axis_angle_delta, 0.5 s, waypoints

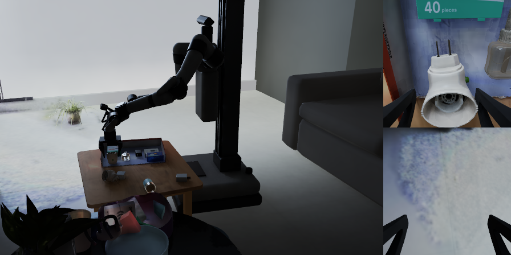R 600 -281 37, 76 -14 -64, 0 -98 22, 89. L 568 207 46, 0 0 -100, -100 4 0, 66. Base. Camera 574 1972 820, -21 -91 -34, -97 23 0

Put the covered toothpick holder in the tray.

right position: 0.0 0.0 0.0; rotation: 0.44 -0.86 0.24 0.1
left position: -2.8 6.9 6.1; rotation: 0.18 0.93 0.33 1.0; gripper: 6.1
base: 0.0 0.0 -0.1
